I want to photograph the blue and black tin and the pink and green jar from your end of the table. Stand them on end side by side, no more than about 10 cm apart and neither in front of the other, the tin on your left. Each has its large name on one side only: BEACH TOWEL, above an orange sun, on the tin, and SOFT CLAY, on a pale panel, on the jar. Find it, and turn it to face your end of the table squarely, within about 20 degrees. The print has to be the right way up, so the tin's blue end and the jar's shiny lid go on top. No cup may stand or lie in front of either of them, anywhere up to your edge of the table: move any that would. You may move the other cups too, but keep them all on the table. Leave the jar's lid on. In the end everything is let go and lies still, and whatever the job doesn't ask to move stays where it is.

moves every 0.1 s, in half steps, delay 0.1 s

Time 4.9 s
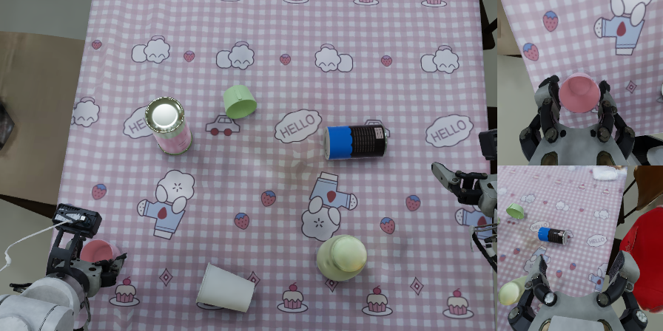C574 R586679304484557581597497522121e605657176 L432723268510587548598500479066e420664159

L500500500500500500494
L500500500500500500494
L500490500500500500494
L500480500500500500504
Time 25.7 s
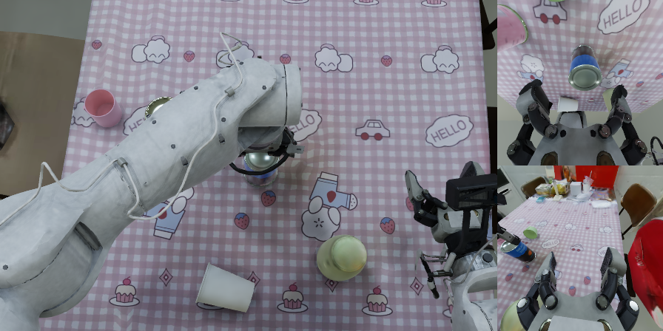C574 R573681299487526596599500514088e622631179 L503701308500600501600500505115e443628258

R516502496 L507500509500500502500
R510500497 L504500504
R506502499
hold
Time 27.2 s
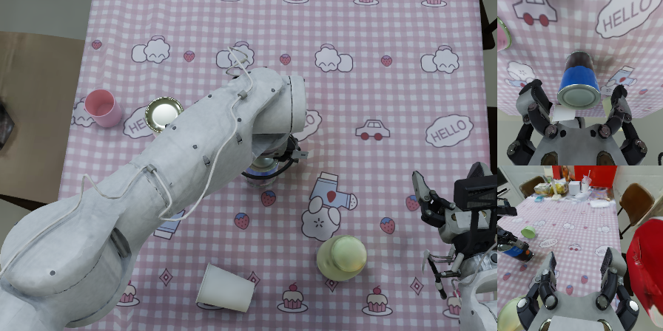C574 R576681299487526596599500514088e623629178 L505713309500600500600500505115e451630255

L500516498
L500508498498498500460
L500502498498498500460
L500500500500500500460
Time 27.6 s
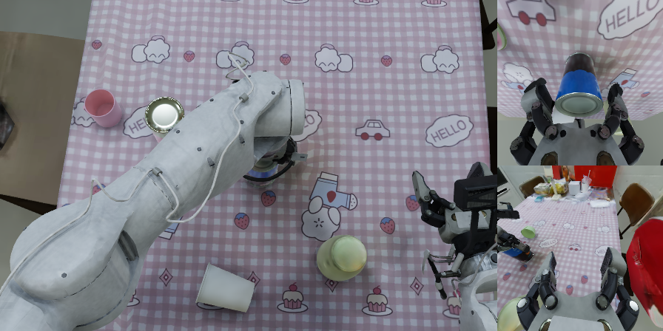C574 R576681299487526596599500514088e623629178 L505715309500600500600500506096e453631254

L502500500500500500460
L502500500500500500460
L500500500500500500460
L500490500
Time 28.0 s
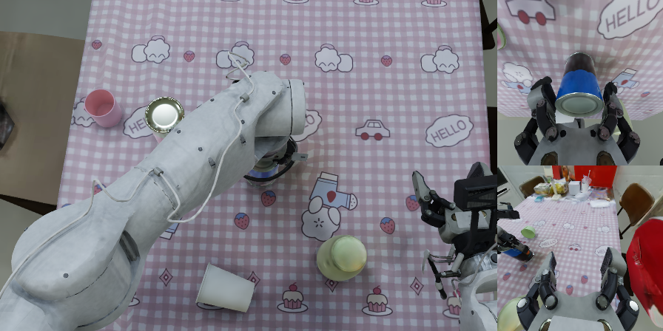C574 R576681299487526596599500513088e623629178 L505715309500600499600500506088e453630254

L500480500
L500464502
L498454502
L500468504e485476514
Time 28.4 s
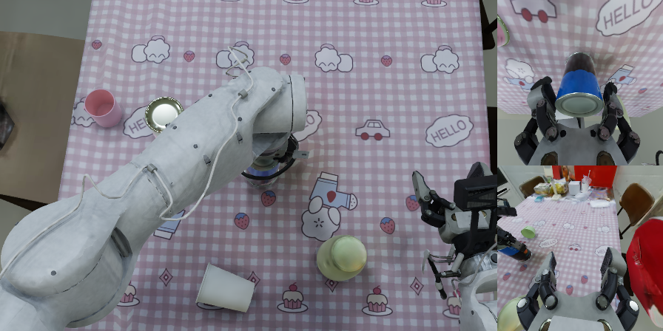C574 R576681299487526596599500513088e623629178 L506709309500600499600500506088e451629256

L500488504e495484509
L494500505
L496500502
hold
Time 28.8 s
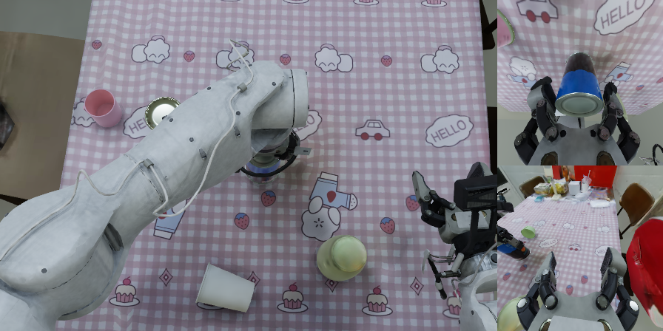C574 R576681299487526596599500513088e623629178 L506708309500600499600500506088e448626257

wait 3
L484482498500506500490
L465464495500512502490
L445462495502518502490
L437468492502522500490
L431474491500524500490
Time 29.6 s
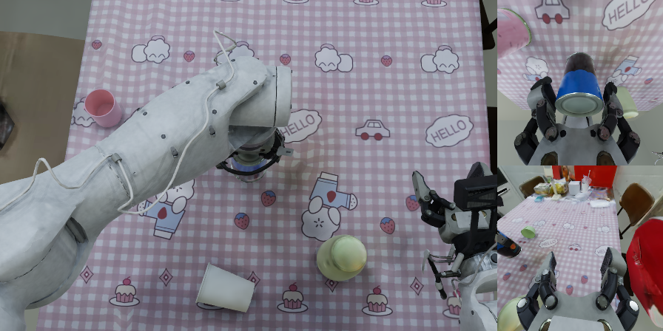C574 R576681299487526596599500513088e623629178 L498702308499600500600501497088e439624260

L459484494500514500490e452472507
L459486494500516500490e454468505
L441482494502524502490
L431480493500524502490
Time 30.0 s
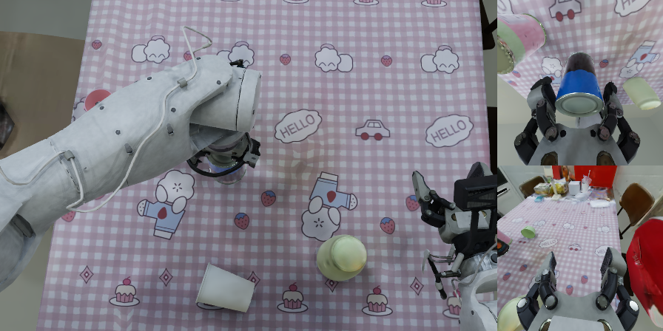C574 R576681299487526596599500513088e623629178 L487698306500600500599500483088e426619261

L435486488500530500490
L433488489500536500490
L431494491500536500490e441466490
L439496490500538500490e451464489
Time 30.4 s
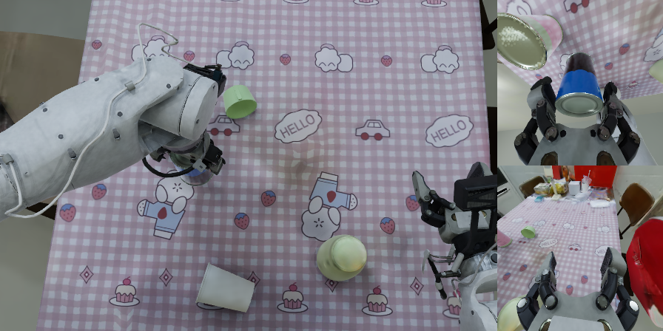C574 R576681299487526596599500513088e623629178 L474696305500600500592500461088e413615259

L441500494500538502490
L445504493500536502490
L451506493500536500490
L453508493500538500490
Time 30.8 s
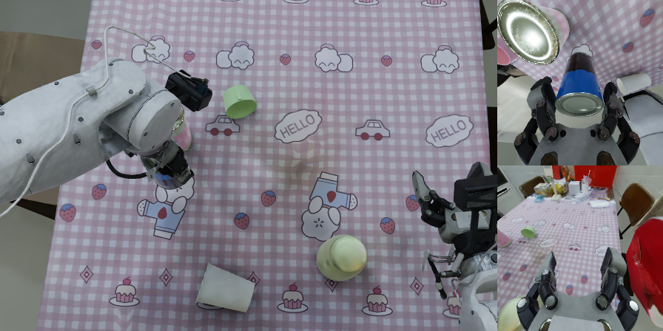C574 R576681299487526596599500513088e623629178 L462696303499600500578501438088e404610256

L457510492500538500490e473478489
L459510492500536500490e475478488
L457510494500536500490
L459512494500536500490
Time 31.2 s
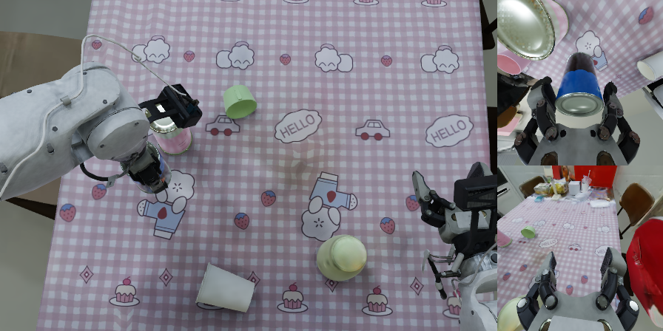C574 R576681299487526596599500513088e623629178 L454698302500600501558501419088e398607254

L461514494500538500490
L463514494500538500490
L461514494500536502490
L461514492498536502490
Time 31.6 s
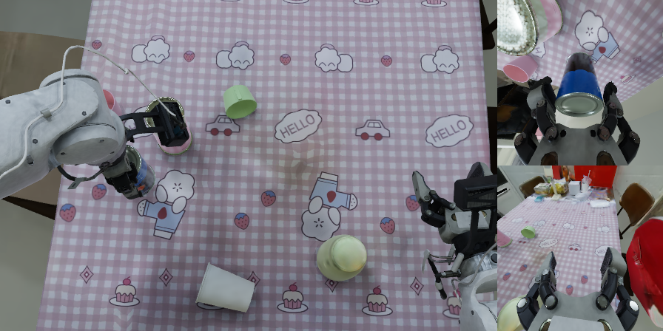C574 R576681299487526596599500513088e623629178 L446701301500600501533501406088e393607251

L463516492498536500490
L461516494500536500490
L461520492500536500490
L463522490498536500490
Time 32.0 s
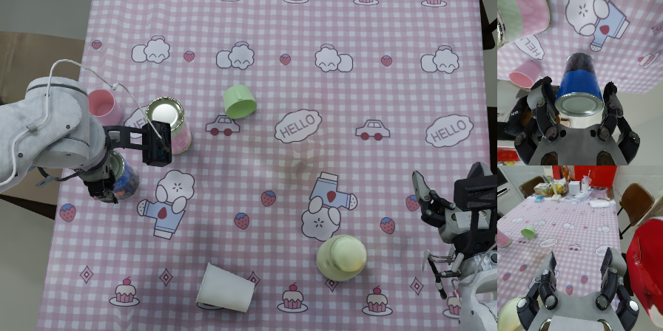C574 R576681299487526596599500513088e623629178 L438704300500600502507502400088e390606248

L473530491498526500490
L481532494498514500490
L487530495498510500490
L494524497
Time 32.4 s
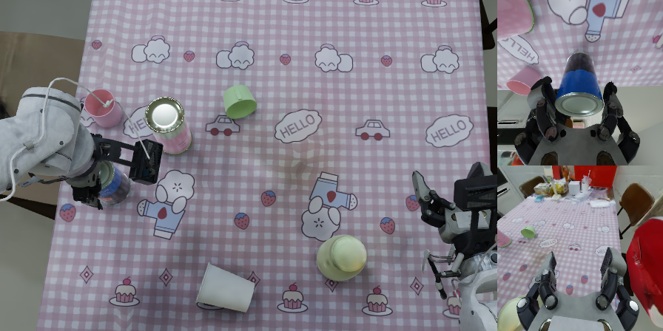C574 R576681299487526596599500513088e623629178 L433709299500600501490501401088e388608246

L498520496
L500518498
L498516500
L500510500
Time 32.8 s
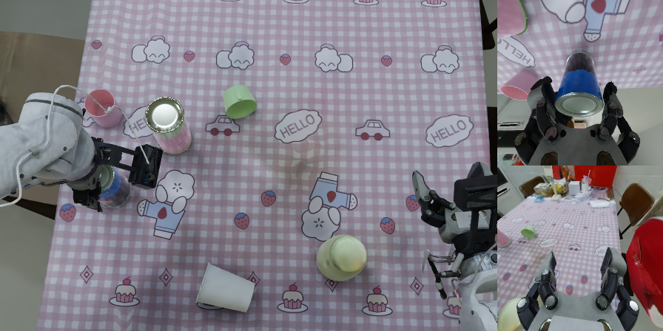C574 R576681299487526596599500513088e623629178 L433713299500600501488501401088e389610247

L500510500e509492507
L500514500e509492509
L496510500
L498504500
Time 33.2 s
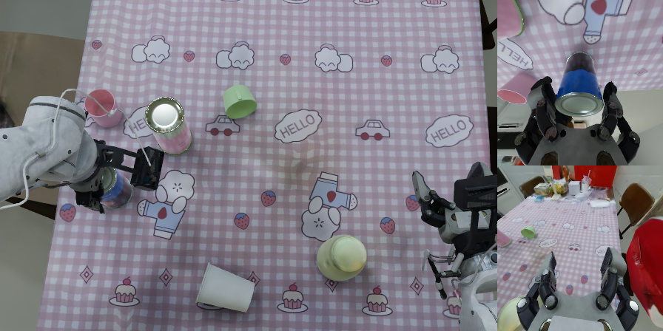C574 R576681299487526596599500513088e623629178 L433715299500600501488501401087e390609248

hold
hold
hold
L500500500498500500519
L500500500498500500519
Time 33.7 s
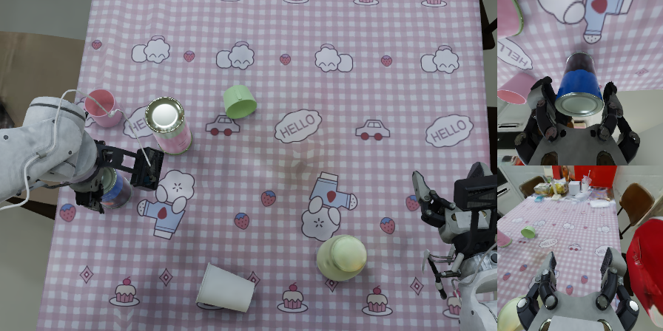C574 R576681299487526596599500513088e623629178 L433715299500600501488501401088e390609248

L498484500498500500516
L498470500
L505446506500498500500
L509430509
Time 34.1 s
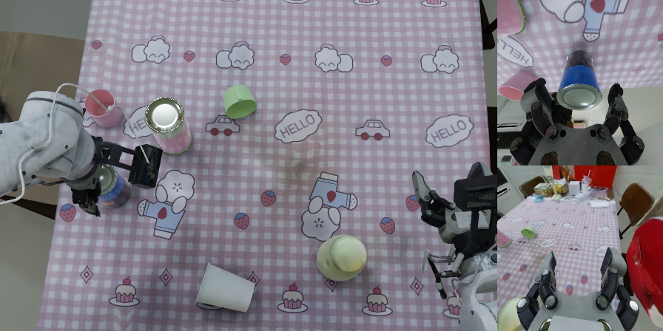C574 R576681299487526596599500513088e623629178 L433711298500600499489499401105e390607248

L527436529502490500500
L542454542502482500500
L542468540502486500500
L541480544502484500507
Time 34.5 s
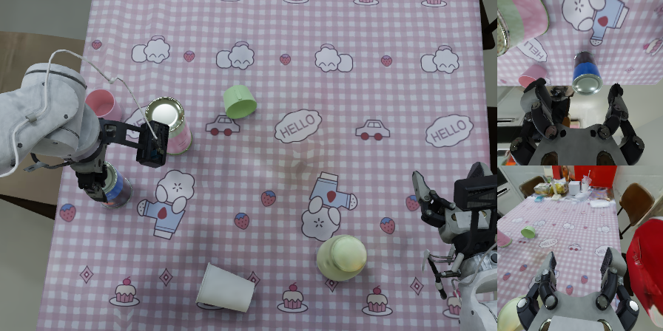C574 R576681299487526596599500513088e623629178 L439701303500600499497499400105e393603251

L547486550500478500507
L547490546500482500505
L545494546502482500505
L545496546500480500505
